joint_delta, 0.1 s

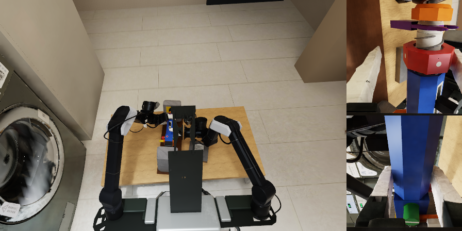R joints 32 135 -64 -73 53 62, 366 63 441, 12 99 -1, 1 -1 -100, 42. L joints -20 115 -77 -9 -31 -27, 451 77 439, 31 -73 -61, -7 -66 75, 82. Camera -189 39 1439, 56 1 -83, -3 -100 -3

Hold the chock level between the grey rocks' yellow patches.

R498502499503501501458 L434492404659680550501
